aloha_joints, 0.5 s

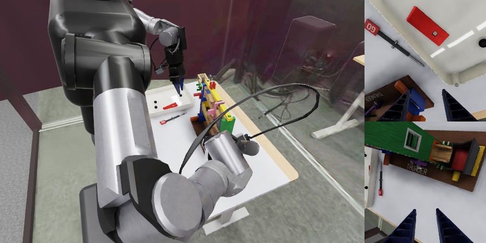R joints 8 -74 19 -119 -94 39 -86, 256 -220 172, 29 59 -75, 17 -80 -57, 29. L joints -32 66 -47 -108 70 63 -94, 309 218 128, 1 -22 -98, 64 75 -16, 46. Camera -19 -605 821, 26 64 -72, 92 -38 0
[-0.556, 1.153, -0.820, -1.890, 1.229, 1.101, -1.635, 0.44, 0.131, -1.299, 0.335, -2.070, -1.644, 0.679, -1.506, 0.28]

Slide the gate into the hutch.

[-0.648, 1.026, -0.843, -1.655, 1.285, 1.258, -1.858, 0.46, 0.131, -1.299, 0.335, -2.070, -1.644, 0.679, -1.506, 0.28]
